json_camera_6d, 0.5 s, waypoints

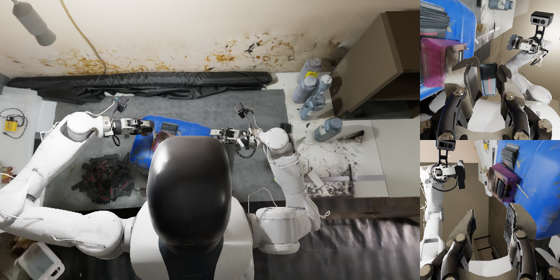R 16 -23 1042, -91 -14 39, 35 24 91, 39. L -229 -54 1033, 88 -6 47, 42 -35 -84, 20. Camera 1351, 1 -31 -95
{"right": {"position": [0.016, -0.023, 1.042], "rotation": [0.217, -0.961, 0.174, 0.349, 0.242, 0.905], "gripper": 0.039}, "left": {"position": [-0.229, -0.054, 1.033], "rotation": [-0.210, -0.935, 0.286, 0.421, -0.351, -0.837], "gripper": 0.020}}

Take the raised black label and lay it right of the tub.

{"right": {"position": [-0.106, -0.015, 1.018], "rotation": [0.236, -0.924, 0.301, -0.005, 0.308, 0.951], "gripper": 0.040}, "left": {"position": [-0.177, -0.052, 1.029], "rotation": [-0.203, -0.931, 0.305, 0.051, -0.321, -0.946], "gripper": 0.007}}
